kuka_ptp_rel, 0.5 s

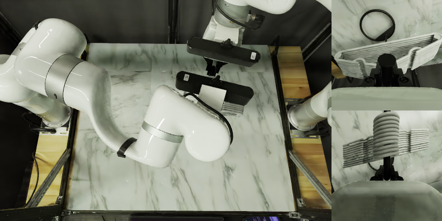R joints -14 -6 -77 19 83 -94, 39 -79 342, -30 7 -95, 26 97 -1, 12. L joints -22 25 -114 26 93 -98, -113 -36 334, 43 -11 -90, 26 96 1, 12. Camera -321 66 970, 34 0 -94, 1 -100 1

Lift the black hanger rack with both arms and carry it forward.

R: PTP_REL {A1 4.84, A2 6.82, A3 -14.28, A4 -0.18, A5 5.54, A6 6.90}
R: GRIP(0.0)
L: PTP_REL {A1 -5.19, A2 -1.06, A3 -5.91, A4 0.15, A5 8.54, A6 -1.64}
L: GRIP(0.0)
